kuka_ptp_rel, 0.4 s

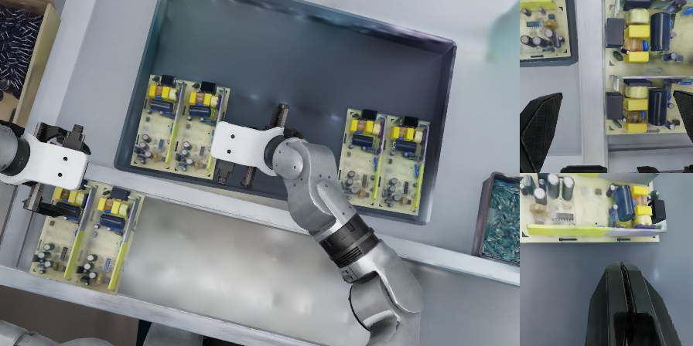R joints -62 -13 46 20 -4 34 43, 347 76 62, 32 61 -73, 93 -4 37, 0. L joints -44 95 -53 17 -31 -17 -78, 217 277 100, -2 -40 -92, -100 0 2, 82. Camera 152 -1 851, 18 4 -98, 23 -97 0

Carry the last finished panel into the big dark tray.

R: PTP_REL {A1 5.73, A2 1.44, A3 -2.45, A4 -15.21, A5 -1.77, A6 11.51, A7 3.90}
L: PTP_REL {A1 7.09, A2 5.18, A3 -2.49, A4 4.76, A5 -3.98, A6 -12.39, A7 1.89}
L: GRIP(82.0)
